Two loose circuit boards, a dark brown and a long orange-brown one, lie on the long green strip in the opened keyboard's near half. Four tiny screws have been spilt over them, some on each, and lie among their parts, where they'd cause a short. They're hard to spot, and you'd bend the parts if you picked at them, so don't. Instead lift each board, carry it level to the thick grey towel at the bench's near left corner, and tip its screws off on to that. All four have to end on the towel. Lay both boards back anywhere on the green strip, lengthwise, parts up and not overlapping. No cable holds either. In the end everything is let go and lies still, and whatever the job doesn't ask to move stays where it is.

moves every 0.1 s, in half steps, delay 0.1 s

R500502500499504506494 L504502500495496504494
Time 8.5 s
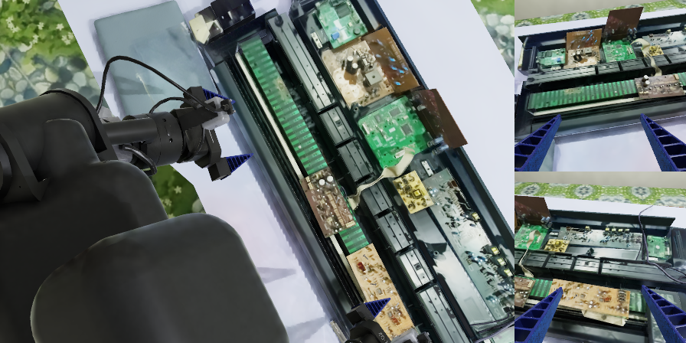C581 R567756226564560547559500419104e468710159 L495754314576559528533502406103e384690271

R499504502496506512494 L509504500493494510494
R503502506495514522491e553522514 L522502500485488517492
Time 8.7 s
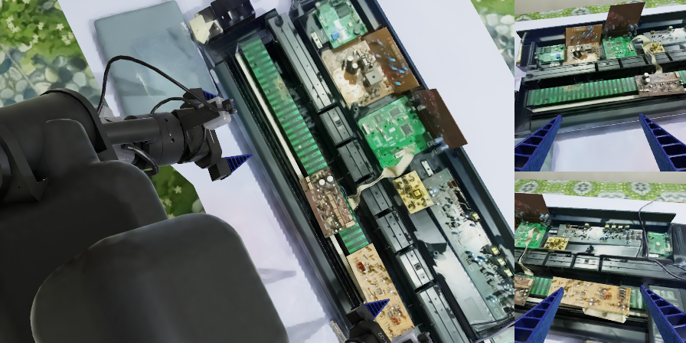C581 R567757226563563545558501418100e469710160 L494756314574562527534501406100e386692270

R503506508491520534494e583530523 L530504500479482523495
R506504514488522545492 L547502500470474532492e613608547
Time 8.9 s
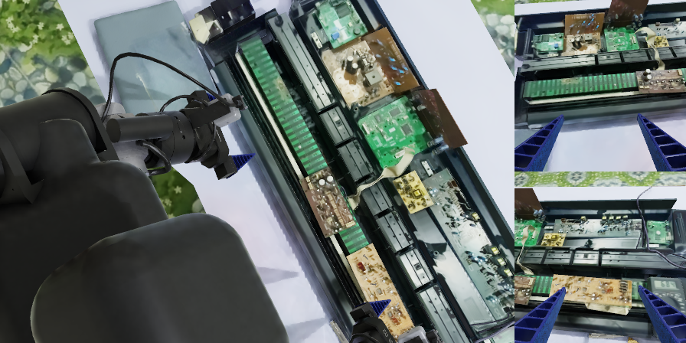C581 R566758226558571539551505414094e474713163 L496757313567570526539497408095e391698270

R505508516487530556494 L554508496462470539494e661618588
R507510517486534562492 L564506497457466548491e714608604
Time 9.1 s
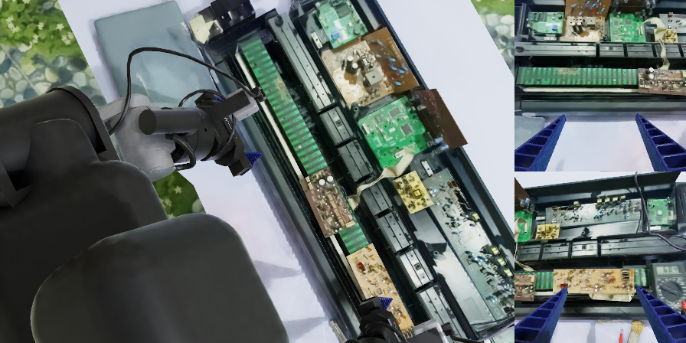C581 R566760226547583530542509410089e486717170 L499759313555580523548492413091e403708274

R504512518485536564494e665486572 L569510497454462555494e745574600
R504512518484538566492e710436487 L573510495450460557491e699478772
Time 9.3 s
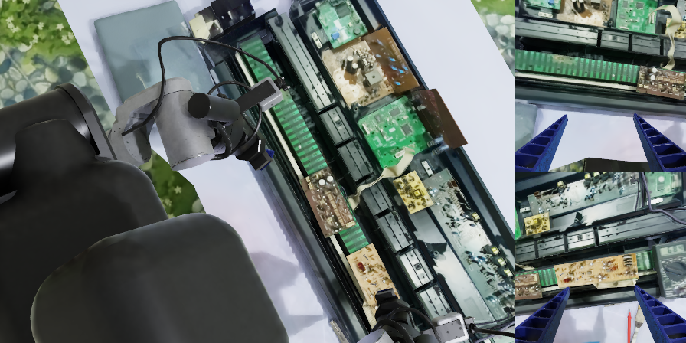C581 R565761228529593521527513405084e502717179 L503761312538591516560489421085e420716284

R508514506479534566495 L572508497452462554494e663414781
R506520497479540561500e643418511 L545522510456456563500e652402710
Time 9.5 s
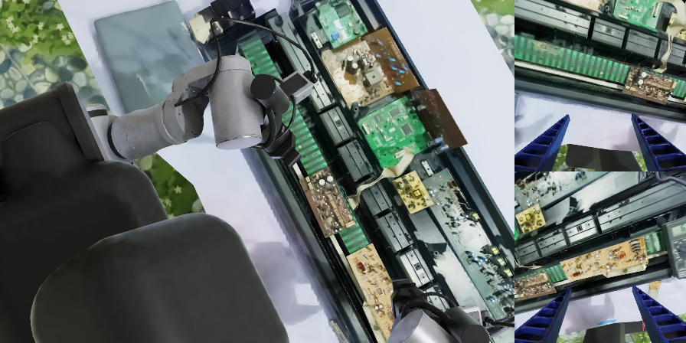C581 R565762231508599515511514402080e520711179 L512761308526597503568484429080e438717301

R508520502483546550500 L547520518460446565500e660414613
R499526511490554533500 L553520503472440544500e619450528
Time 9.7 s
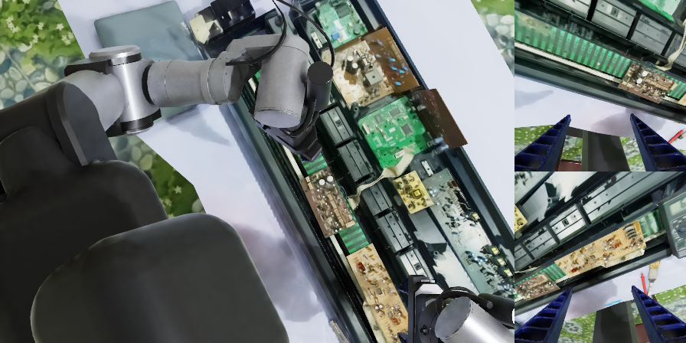C581 R566764231489599508493507400079e533704180 L516764308505599489581489442079e451709319

R497526514493560521500 L548528473483440525500
R494530515497566505500e487510482 L542534450495438509500
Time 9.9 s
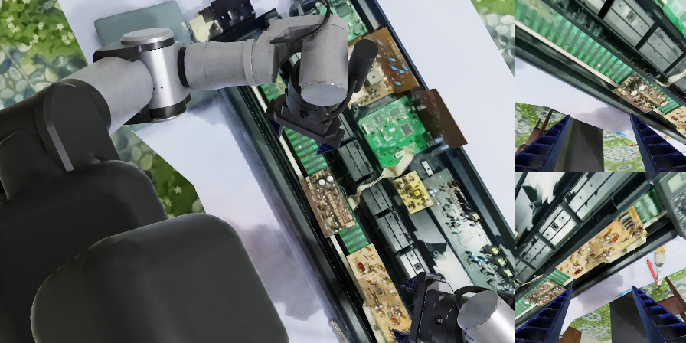C581 R565767232480598508473502404079e535703184 L521766308495598481593497463079e462705321

R496532516497574492500e468522461 L543536443506432501500
R492536507494570486500 L538534436512434495500e485524468
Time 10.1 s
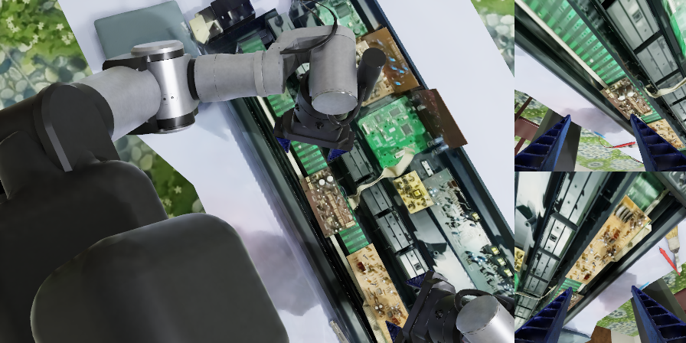C581 R565770234483598512448501415079e533704183 L526770303498598480599500487079e465706317

R492532512495568484500 L536532435515436492500e483522471
R490526515498556486500 L527528449514450494500
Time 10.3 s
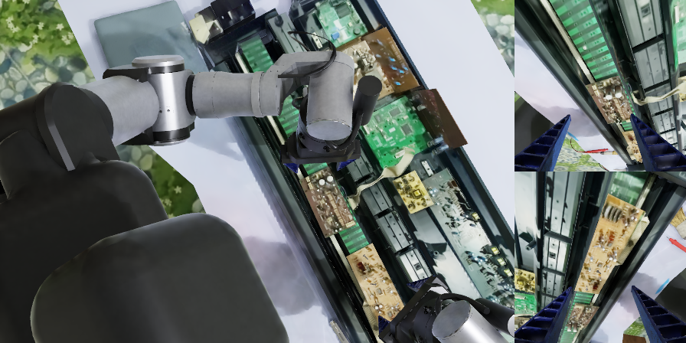C581 R565774234492599512427502431079e528708180 L530773297504599486599498513079e463709312

R492520512499544488500e465518484 L521524450510460494500
R495514509499530493500e484506483 L514516469506470497500
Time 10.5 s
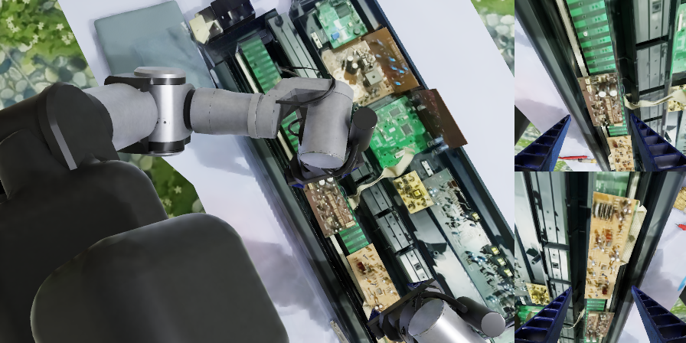C581 R564776236499599512415506447079e523711179 L533776292508599492595494530079e463711309

R498510504498518495500 L507510474504482497500e503496506
R499504502499508497500 L506504489503492499500e505490521
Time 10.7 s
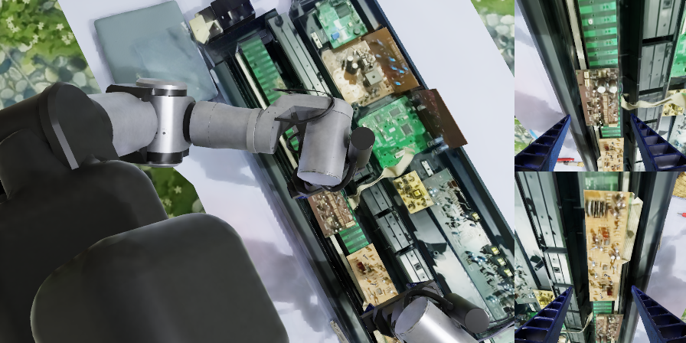C581 R564777236502599512411507455079e521711177 L534777289510599495592493539079e463712306

hold
hold
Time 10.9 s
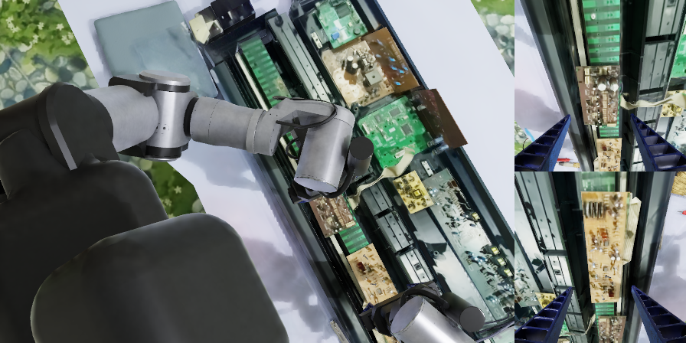C581 R564778236503599511410508457079e521712177 L535777288511599496591492541079e463711308

hold
hold
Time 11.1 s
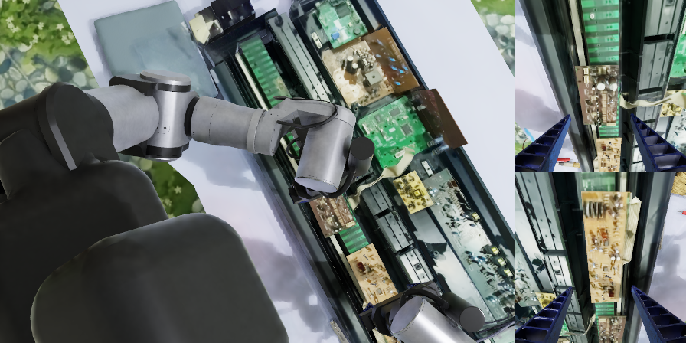C581 R564778236503599511410508457079e521712177 L535777288511599496591492541079e463711308

R498510504 L501510498
R497518505 L504516497
R491538509 L506536497500498500500
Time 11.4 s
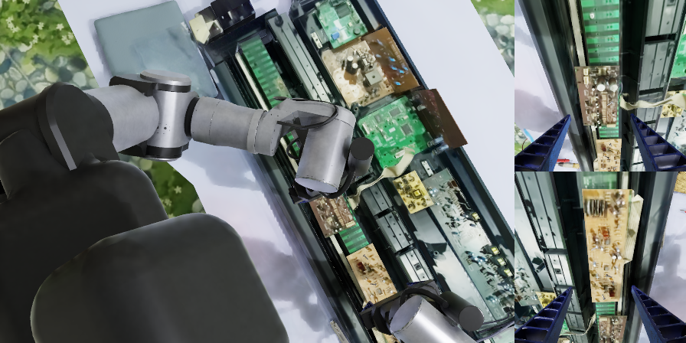C581 R564779237504599512410508457079e520712178 L535779288510599496591492541079e464711308

R488552514 L510550494e509496500
R488554510e498502504 L504552493e510494503
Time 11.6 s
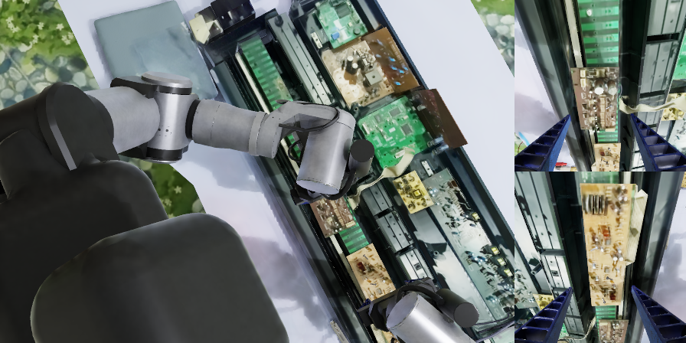C581 R563783238504599512410509457079e520712179 L536783288511599496591492541079e464711307

R491550504e502498501 L502548501
R498538499 L500538500
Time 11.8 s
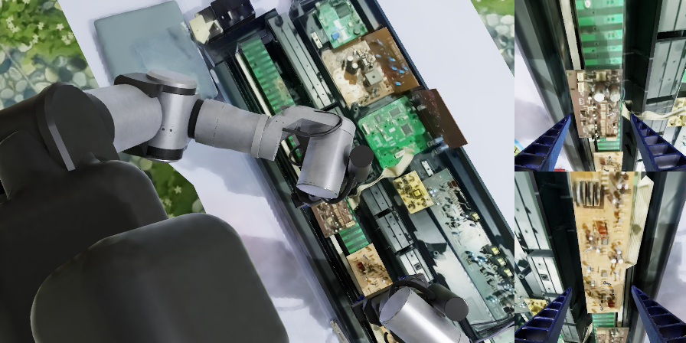C581 R562788240503599512410508457079e519712179 L537788287511599496591492541079e465711307

R501530498 L501528498
R503518499 L501516498
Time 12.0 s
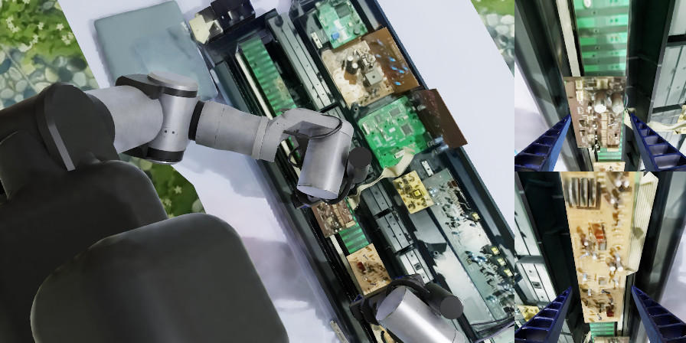C581 R562792240503599512410508457079e519712179 L537791287511599496591492542079e465711307

R501510498 L501510498
R502504501500502500460 L502504496500498500460e505494512
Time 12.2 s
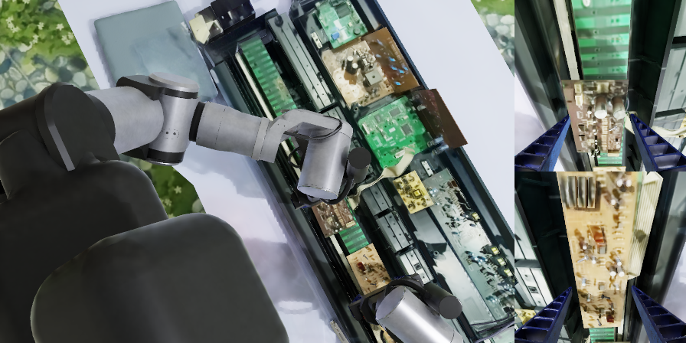C581 R562793239503599512410508457079e519712180 L537793288511599496591492542079e466711307

R502502501500502500460 L502502496500498500460e504494513
R502500501500502500460 L501500503501502498460
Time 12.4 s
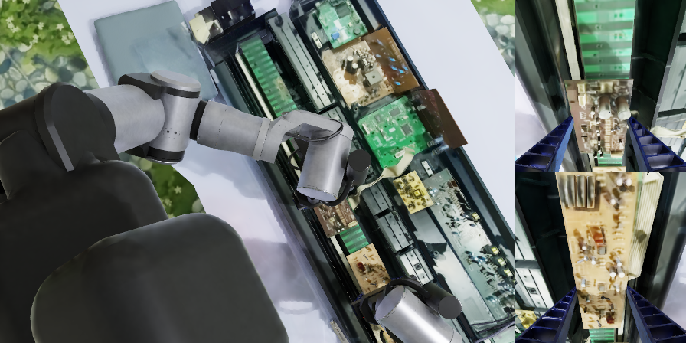C581 R562794240503599512410508457063e519713180 L537793287511599496590492542069e466710307

R503500499500500500460 L500500500500500500460
R503500499500500500460e507496495 L500500500500500500460
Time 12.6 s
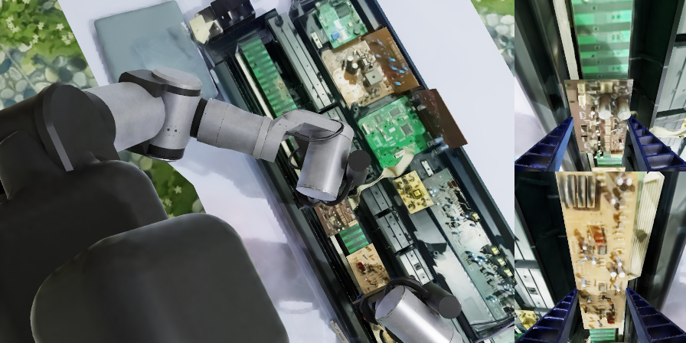C581 R562794240503599512410508458062e519712180 L537793287511599496590492542069e466710308

R503500499500500500460
hold
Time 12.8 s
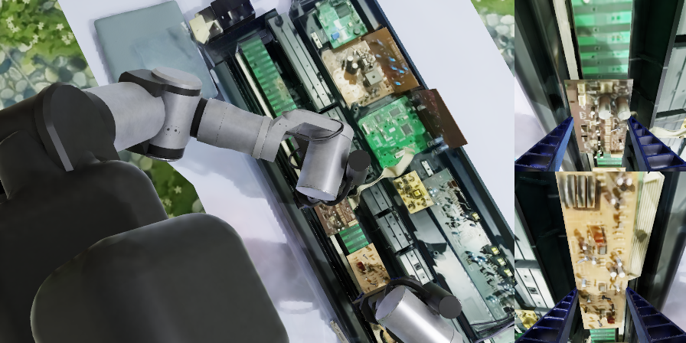C581 R562794240503599512410508458062e520712180 L537793287511599496590492542069e466710308

hold
hold
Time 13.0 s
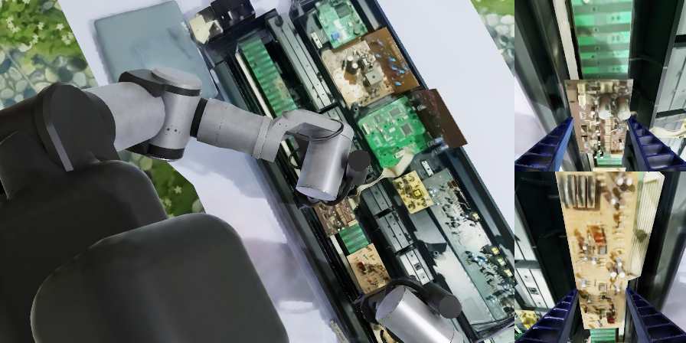C581 R562794240503599512410508458062e520712180 L537793287511599496590492542069e466710308

hold
R500496500 L498496499
R499492502 L498490499
R495480509498500504490 L492476507498500504490
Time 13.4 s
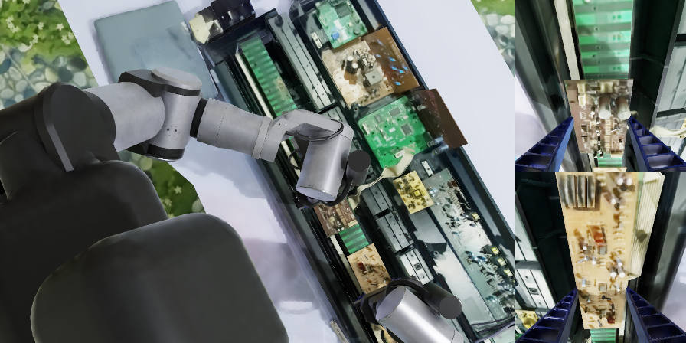C581 R562793240503599512410508458062e520712180 L537793287511599496590492542069e466710308

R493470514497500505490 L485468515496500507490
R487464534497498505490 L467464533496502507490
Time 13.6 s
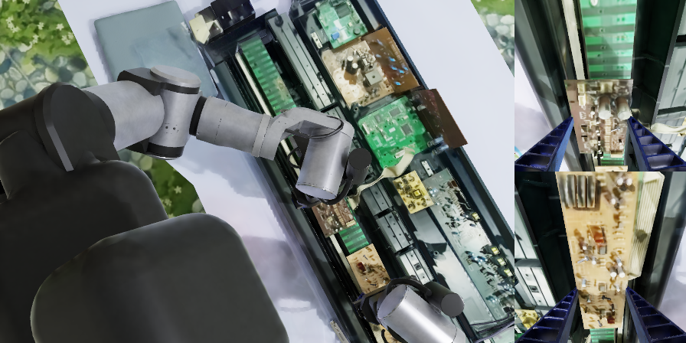C581 R561791240502599510410506458056e521712180 L535791287508600495591495542069e466710309

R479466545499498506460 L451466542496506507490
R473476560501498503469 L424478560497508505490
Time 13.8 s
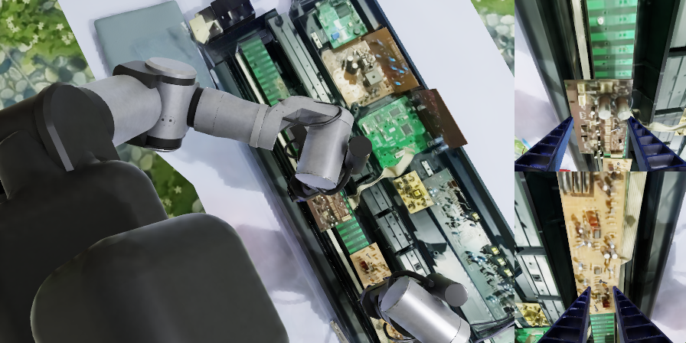C581 R560788243499600509410503457024e522711183 L531787291505600493591498541069e463709313

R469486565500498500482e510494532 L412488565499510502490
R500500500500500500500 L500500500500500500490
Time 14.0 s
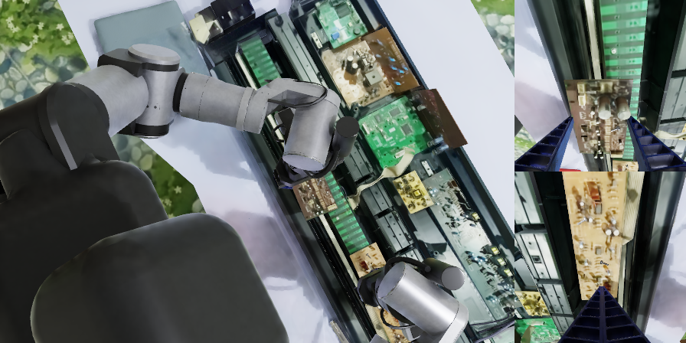C581 R557786249499600509410503458001e523711186 L523785297504600492593500538069e458708317

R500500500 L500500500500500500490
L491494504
